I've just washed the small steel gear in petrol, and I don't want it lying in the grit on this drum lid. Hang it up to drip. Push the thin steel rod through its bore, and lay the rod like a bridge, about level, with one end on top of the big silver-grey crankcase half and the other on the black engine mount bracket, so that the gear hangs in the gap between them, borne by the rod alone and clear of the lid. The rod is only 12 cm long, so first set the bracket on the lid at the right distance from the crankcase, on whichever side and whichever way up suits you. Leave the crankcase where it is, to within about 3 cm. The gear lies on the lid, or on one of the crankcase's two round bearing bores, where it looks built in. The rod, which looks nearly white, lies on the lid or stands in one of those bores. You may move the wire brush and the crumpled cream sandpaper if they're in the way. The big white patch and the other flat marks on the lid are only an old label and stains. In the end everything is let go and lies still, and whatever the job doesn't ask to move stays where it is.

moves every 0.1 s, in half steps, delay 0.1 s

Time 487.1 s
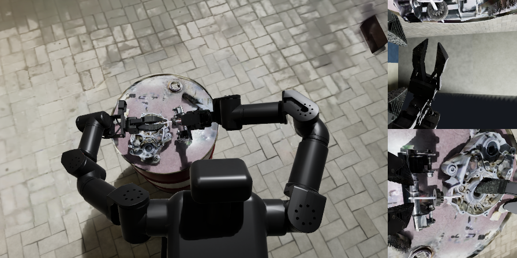C570 R496791369450583525490465593045e596693328 L467775361600500509500400500065e405730296

R585484494500502500507
R564490495
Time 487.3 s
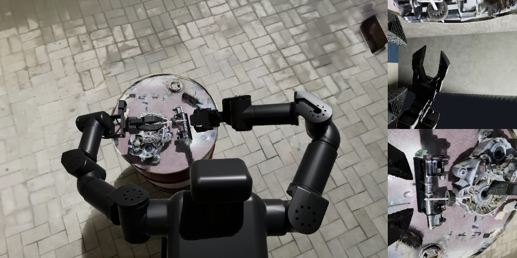C570 R502789368450583525490465593049e601691326 L467775361600500509500400500065e405730296

R546494497
R521496496
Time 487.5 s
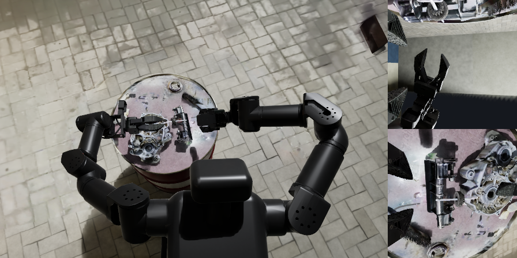C570 R506789368450583526491465593049e605690324 L467775361600500509500400500065e405730296

R509500498
hold
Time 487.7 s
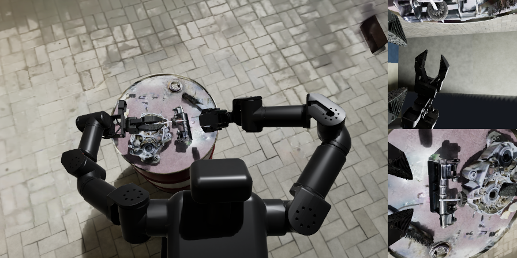C570 R507788368450583526491465593049e606690323 L467775361600500509500400500065e405730296

hold
hold
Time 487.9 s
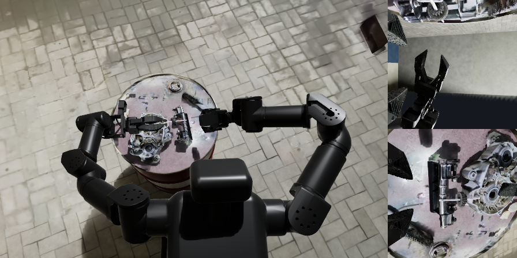C570 R507788368450583526491465593049e606690323 L467775361600500509500400500065e405730296

hold
hold
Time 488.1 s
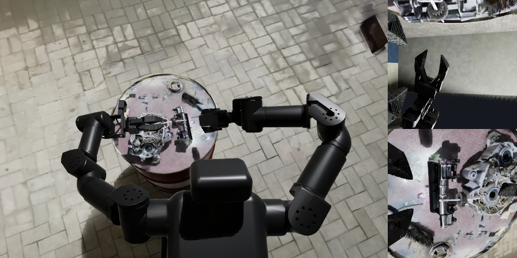C570 R507789368450583526491465593049e606690323 L467775361600500509500400500065e405730296

hold
hold
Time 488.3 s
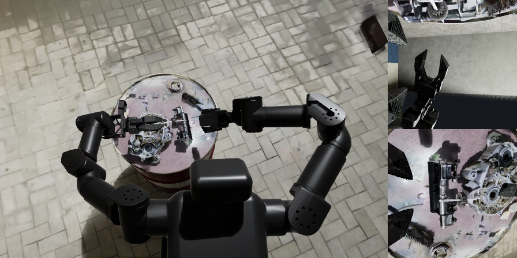C570 R507789368450583526491465593049e606690323 L467775361600500509500400500065e405730296

hold
hold
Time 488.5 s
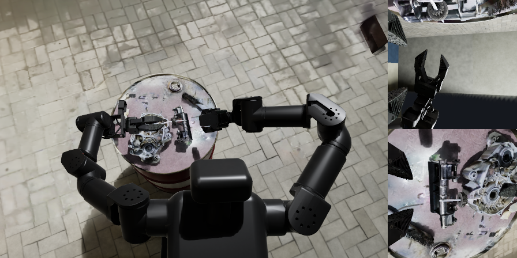C570 R507789368450583526491465593049e606690323 L467775361600500509500400500065e405730296

hold
hold
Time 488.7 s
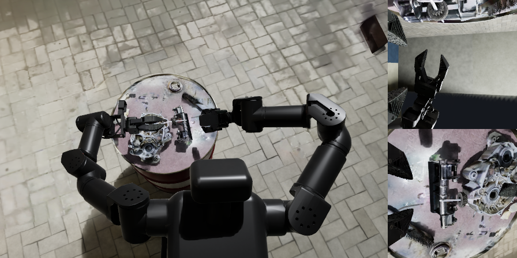C570 R507789368450583526491465593049e606690323 L467775361600500509500400500065e405730296

hold
hold
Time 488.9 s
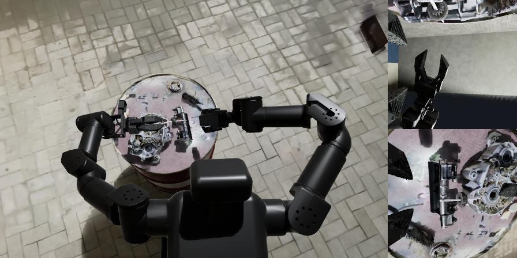C570 R507789368450583526491465593049e606690323 L467775361600500509500400500065e405730296

done
